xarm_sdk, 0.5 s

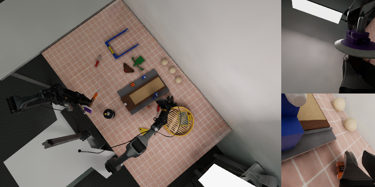R 620 -191 53, 79 37 -49, 61 -52 59, 25. L 167 89 322, 48 -87 10, -23 -24 -94, 20. Camera 341 -178 1400, 9 11 -99, 78 -63 0
right.set_servo_cartesian([620.3, -190.8, 53.1, 129.4, -39.8, 87.3])
right.set_gripper_position(213)
left.set_servo_cartesian([167.2, 89.0, 321.9, -83.7, -18.5, -152.9])
left.set_gripper_position(170)

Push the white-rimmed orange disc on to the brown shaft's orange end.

right.set_servo_cartesian([621.6, -191.0, 49.2, 129.7, -38.3, 86.9])
right.set_gripper_position(201)
left.set_servo_cartesian([167.0, 88.9, 322.0, -83.6, -18.5, -153.0])
left.set_gripper_position(0)
